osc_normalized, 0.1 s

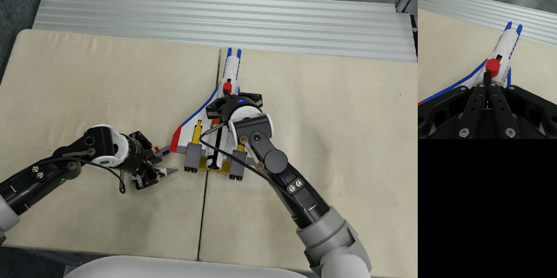R 555 -34 158, 70 24 -67, 33 -94 0, 0. L 400 120 59, 12 -41 -90, 96 28 0, 37. Camera 98 -28 962, 39 3 -92, 8 -100 0

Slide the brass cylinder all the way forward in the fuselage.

[0.017, -0.004, 0.002, 0.000, 0.000, 0.000, 1.00, 0.007, 0.007, 0.006, 0.005, -0.005, -0.002, 0.14]
